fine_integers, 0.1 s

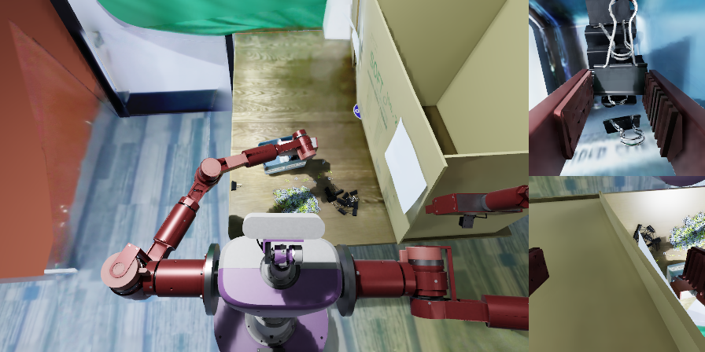R 186 -472 443, 31 5 -95, -2 100 5, 92. L 631 -107 57, 35 -6 -94, 9 -99 10, 31. Camera -181 38 1262, 50 0 -87, 0 -100 0
18581,-47232,44261,-222,28209,741,9200,63136,-10683,5744,30096,1682,5349,3116

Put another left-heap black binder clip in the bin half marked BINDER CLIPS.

18582,-47231,44264,-220,28209,739,9200,63131,-10690,5744,30096,1676,5349,1957
